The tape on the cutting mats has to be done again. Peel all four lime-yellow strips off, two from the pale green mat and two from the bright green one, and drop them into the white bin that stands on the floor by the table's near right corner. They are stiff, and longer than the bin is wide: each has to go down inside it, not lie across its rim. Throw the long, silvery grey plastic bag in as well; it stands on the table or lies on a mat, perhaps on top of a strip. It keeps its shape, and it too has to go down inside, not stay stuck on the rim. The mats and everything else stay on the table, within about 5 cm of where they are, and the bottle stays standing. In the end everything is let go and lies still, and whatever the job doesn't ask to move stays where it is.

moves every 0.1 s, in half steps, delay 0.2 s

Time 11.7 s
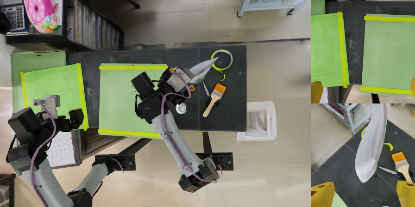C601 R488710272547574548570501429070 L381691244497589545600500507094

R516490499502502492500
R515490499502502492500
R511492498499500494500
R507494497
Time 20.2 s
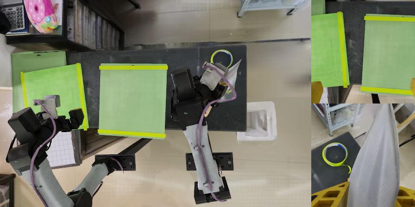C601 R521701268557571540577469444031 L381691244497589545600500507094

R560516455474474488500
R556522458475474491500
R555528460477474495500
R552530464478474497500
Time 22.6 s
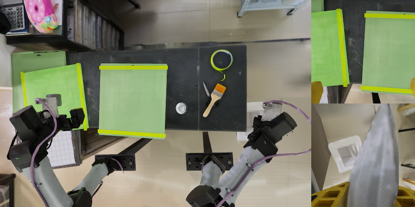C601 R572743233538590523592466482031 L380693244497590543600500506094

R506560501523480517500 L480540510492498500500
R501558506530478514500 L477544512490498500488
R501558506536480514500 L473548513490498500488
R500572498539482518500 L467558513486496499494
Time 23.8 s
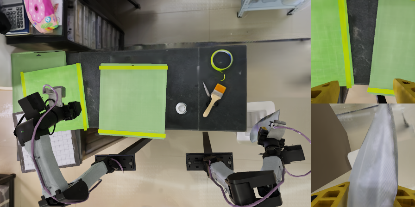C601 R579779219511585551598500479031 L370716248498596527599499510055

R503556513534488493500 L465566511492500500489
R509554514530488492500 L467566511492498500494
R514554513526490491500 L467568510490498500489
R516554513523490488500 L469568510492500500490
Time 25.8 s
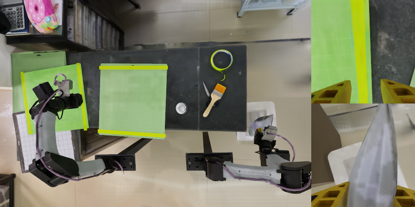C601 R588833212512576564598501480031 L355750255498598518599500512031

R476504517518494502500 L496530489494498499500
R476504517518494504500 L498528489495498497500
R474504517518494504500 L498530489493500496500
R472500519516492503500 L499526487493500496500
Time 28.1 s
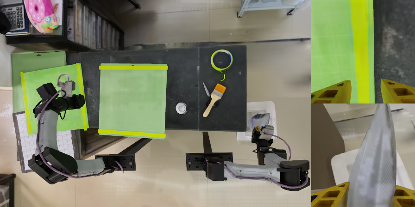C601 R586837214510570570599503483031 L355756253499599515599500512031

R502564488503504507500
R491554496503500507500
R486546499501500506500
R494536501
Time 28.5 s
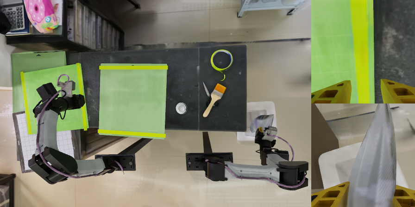C601 R591845212512570570598502481031 L355756253499599515599500512031

R502532500
R502528500
R500524500
R498520500
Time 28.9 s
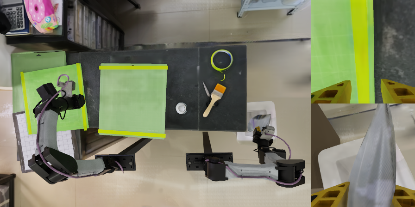C601 R590851212511570571598504481031 L355756253499599515599500512031

R498520500
R496520499
R496522499
R496516499
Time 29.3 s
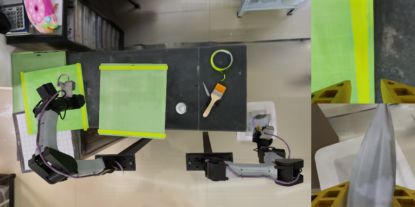C601 R590854212511570571598504481031 L355756253499599515599500512031

R496512499500500502530
R498506500500500502530
R498504500500500502517
R498506500
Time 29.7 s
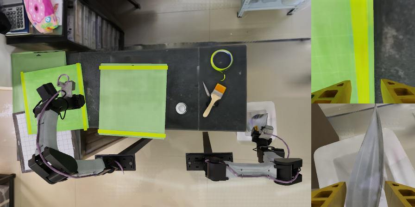C601 R590856212511570571598504481051 L355756253499599515599500512031

R496506499
R498506500
R496504499
R496504499
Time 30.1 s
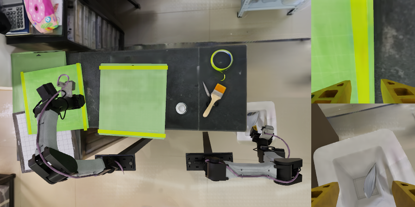C601 R590856213511570571598504481059 L355756253499599515599500512031

hold
hold
hold
hold
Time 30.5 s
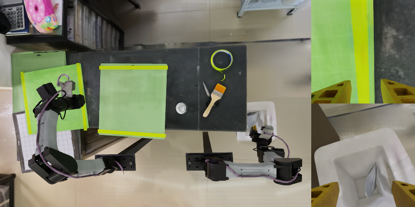C601 R590856213510570571598505481059 L355756253499599515599500512031

hold
R497474504501496504500
R492448509504492509500
R486402519505482513500
R500360529510476512500
R508334539512472511500
R501328543514472511500
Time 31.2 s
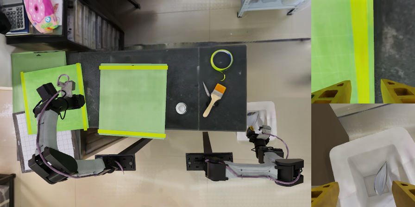C601 R584851213501570571598514485059 L355756253499599515599500512031

R479332543513472517496
R459338540510474520500
R455338538510476522495
R460332537510478520500
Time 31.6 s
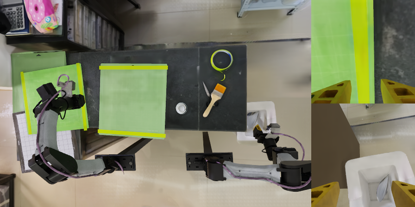C601 R586826219488567574598518500058 L355756253499599515599500512031

R469328532508482518495
R469326530509486516500
R465328530509486516495
R461328531507486518500
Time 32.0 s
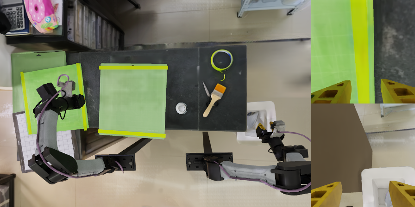C601 R582803224476563574596524511052 L355756253499599515599500512031

R451332537505484517500
R442334541505484517500
R433340549503478513495
R423346553501476513495
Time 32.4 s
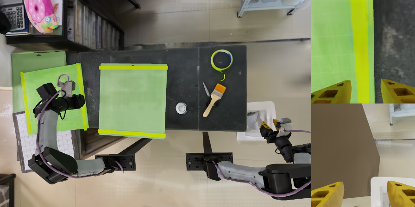C601 R579779229468561573594528519048 L355756253499599515599500512031

R409362563498468510495
R400374567496464507500
R402402559495466505495
R409424546495470505500
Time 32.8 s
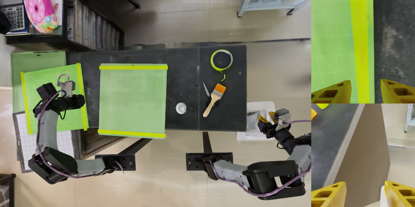C601 R568759239455560566589529534043 L355756253499599515599500512031

R418440538493472503500
R442452525493480503500
R441456527494478499500
R435458525495476495500
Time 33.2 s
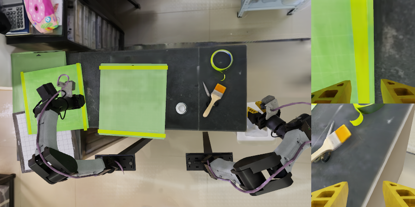C601 R554750248442559555580532550039 L355756253499599515599500512031

R426458530493472492500
R446464522495478493500
R449466520496478491495
R443470519496476491495
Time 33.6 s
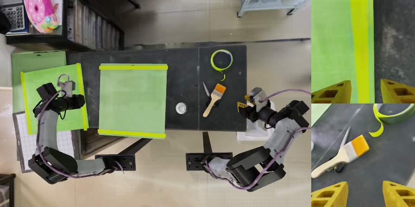C601 R542747253434560545572533561039 L355756253499599515599500512031

R430470524496472489500
R417470528497468487500
R421472526497468485500
R425472525499470485500
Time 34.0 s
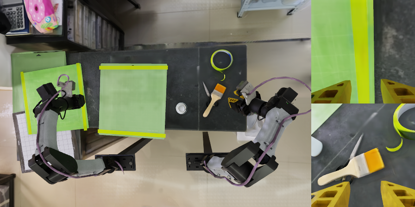C601 R532745258429562534562532571035 L355756253499599515599500512031

R425476525501470486495
R423480525501470486495
R423482525501472486500
R451484518500482488500
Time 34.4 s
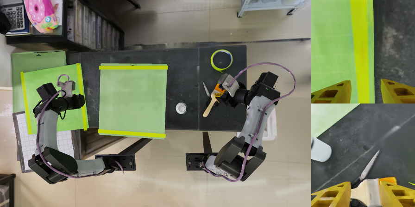C601 R518744263427566520549530582031 L355756253499599515599500512031

R453490521502482488500
R448496526503482486500
R434498533505476485500
R439500528504480489500
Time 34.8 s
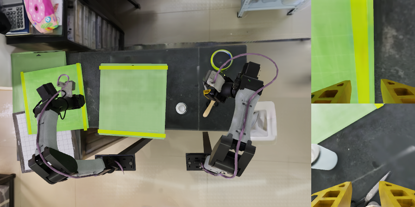C601 R507742266428568510538527588030 L355756253499599515599500512031

R442502531506482489500
R444504533506484489500
R436502542509482488500
R444500535508486489500
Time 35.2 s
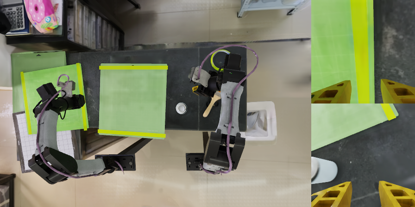C601 R495743269430571502527524593030 L355756253499599515599500512031

R443502537510488490500
R443504539510490490500
R433504549513488488500
R442502541512490490500
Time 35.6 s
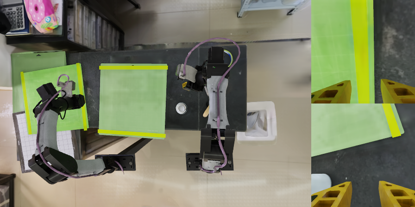C601 R484744274432573497517520596030 L355756253499599515599500512031

R440504541512492492500
R440504543514494493500
R432508551516494493500
R442506543513494495500
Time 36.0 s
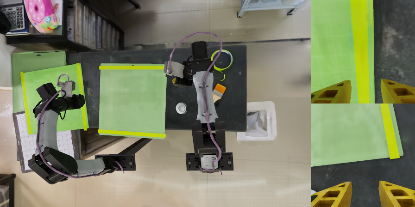C601 R473746279434575495510515598030 L355756253499599515599500512031

R438508542515496497500
R442508543515498497500
R442510545515498497500
R446508544515498497500
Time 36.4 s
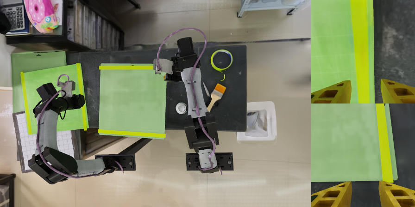C601 R463748283435576494504511599030 L355756253499599515599500512031

R460504535513500497500
R473506531511502498500
R482508529511502498500
R484510527511502498500
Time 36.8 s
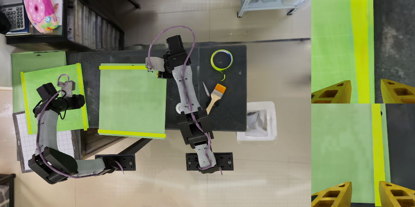C601 R455751286436577495501508600030 L355756253499599515599500512031

R485510523511502498500
R483508521511502498500
R486508519508502500500
R486512518506502499500
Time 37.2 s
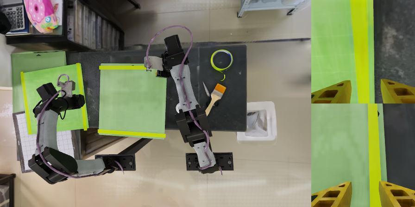C601 R453754288436577496501506600030 L355756253499599515599500512031

R488514516506502499500
R489508514506502499500
R491500512506502499500
R494498511505502497500
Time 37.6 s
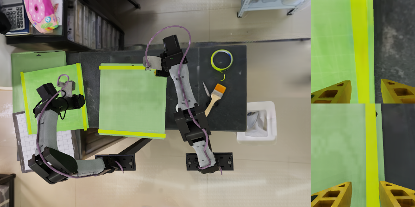C601 R451756289436577497501505600030 L355756253499599515599500512031

R496498509
R496498509
R498498510
R498496510
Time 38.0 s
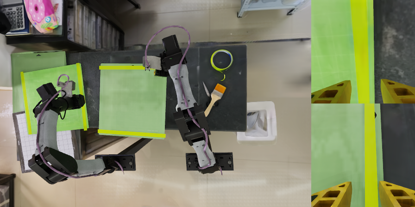C601 R451756289436577497501504600030 L355756253499599515599500512031

R498496510
R498496508
R499496504
hold
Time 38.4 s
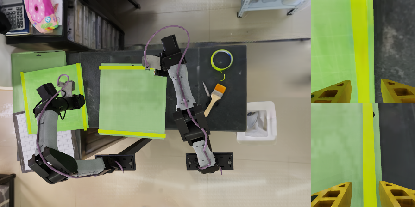C601 R450756290437578499502503600030 L355756253499599515599500512031

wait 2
R500514502 L496516499
R499526504 L492528500500496500500
R499534504500502502500 L490540498
R500530500 L493542492
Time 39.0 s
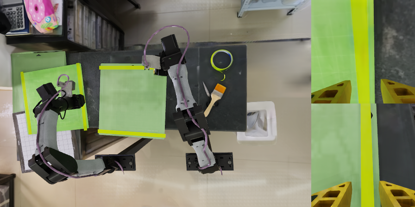C601 R450756291437577500502502600030 L354756254498599516599500512031

R503528496 L500546490495496497500
R504528493 L502542490495498497500
R504528491 L504538491495498497500
R504532489 L504538491495498497500
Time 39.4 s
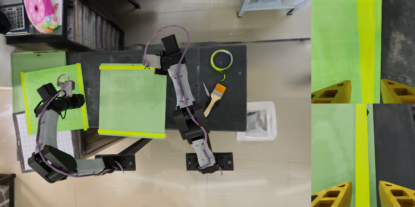C601 R450759292436577501503500600030 L353759254497598517599501514031

R504532489 L504540489495498497500
R504528489 L504536489495498497500
R504528489 L504538489495498497500
R504528489 L504538489495498497500
